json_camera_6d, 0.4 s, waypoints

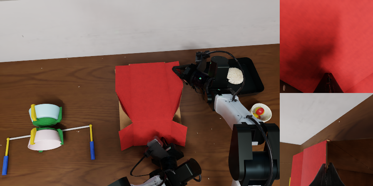R 138 -92 875, -70 -40 59, 49 33 81, 3. L 92 180 864, -8 -62 78, 73 -57 -38, 0. Camera 896, -1 -47 -88
{"right": {"position": [0.138, -0.092, 0.875], "rotation": [0.516, -0.856, 0.032, 0.494, 0.327, 0.806], "gripper": 0.003}, "left": {"position": [0.092, 0.180, 0.864], "rotation": [-0.681, -0.542, -0.493, 0.729, -0.571, -0.379], "gripper": 0.000}}

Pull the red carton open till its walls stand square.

{"right": {"position": [0.134, -0.062, 0.862], "rotation": [0.503, -0.861, 0.075, 0.508, 0.365, 0.780], "gripper": 0.000}, "left": {"position": [0.084, 0.182, 0.876], "rotation": [-0.682, -0.558, -0.473, 0.727, -0.584, -0.361], "gripper": 0.000}}
